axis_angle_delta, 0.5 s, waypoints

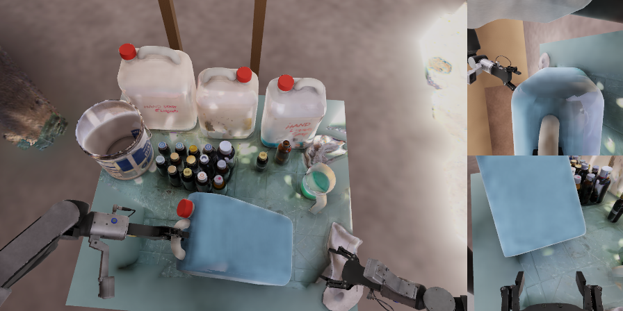R 255 -283 184, 31 80 -51, 93 -36 0, 69. L 282 114 277, 4 -88 -48, 0 48 -88, 24. Camera 146 -30 1109, 41 3 -91, 8 -100 0

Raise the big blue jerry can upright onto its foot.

right position: -0.2 -5.4 2.7; rotation: -0.53 0.05 -0.85 1.3; gripper: 7.0
left position: -0.4 -4.8 1.9; rotation: 0.95 0.12 -0.29 7.9; gripper: 0.0
